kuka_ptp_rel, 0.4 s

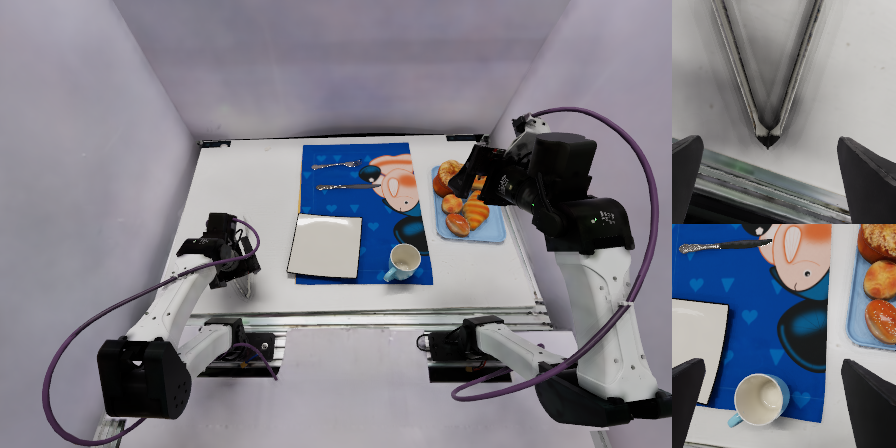R joints 7 60 85 -57 -5 14, 268 -250 366, 83 19 -52, 7 -97 -25, 85. L joints -2 60 37 -51 -10 -25, 180 313 78, 29 16 -94, 42 -91 -2, 80. Camera -122 23 863, 51 2 -86, 0 -100 -2

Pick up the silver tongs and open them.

L: PTP_REL {A1 0.49, A2 0.14, A3 -1.28, A4 0.73, A5 0.90, A6 0.31}
L: GRIP(79.0)
